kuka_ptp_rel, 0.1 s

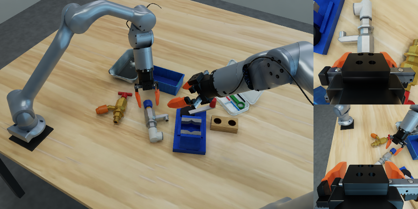R joints 49 75 -71 44 28 -23, 126 -91 315, 2 75 -66, 99 -10 -7, 76. L joints -34 134 -103 69 -27 112, 274 82 56, -39 -30 -87, -58 81 -2, 56. Camera -380 -279 863, 61 30 -74, 45 -89 0

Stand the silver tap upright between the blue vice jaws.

R: PTP_REL {A1 -3.44, A2 3.90, A3 0.14, A4 -1.71, A5 4.42, A6 -0.57}
R: GRIP(47.1)
L: PTP_REL {A1 -0.64, A2 0.18, A3 2.22, A4 -2.84, A5 -0.09, A6 -0.77}
L: GRIP(55.8)
